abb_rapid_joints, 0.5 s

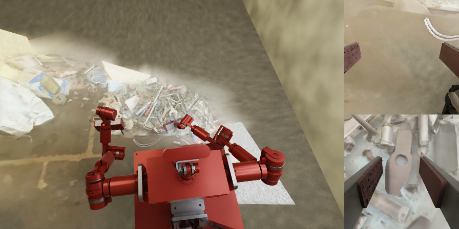R joints 148 -112 -145 -24 23 47 31, 518 34 23, 51 24 -83, 31 -95 -8, 42. L joints -122 -87 104 -109 -15 142 -21, 385 410 222, -5 1 -100, -1 -100 -1, 94. Camera -113 49 1395, 45 -3 -89, -11 -99 -2
T_ROB_R: MoveAbsJ [148.1,-112.3,-144.6,-23.9,23.2,47.2,30.9], vmax, fine, tool0;
T_ROB_R: g_MoveTo 42.2;
T_ROB_L: MoveAbsJ [-121.7,-87.5,104.0,-109.3,-14.9,141.7,-21.1], vmax, fine, tool0;
T_ROB_L: g_MoveTo 94.0;

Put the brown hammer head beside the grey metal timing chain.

T_ROB_R: MoveAbsJ [148.8,-113.6,-144.6,-19.9,24.2,44.7,29.8], vmax, fine, tool0;
T_ROB_R: g_MoveTo 0.0;
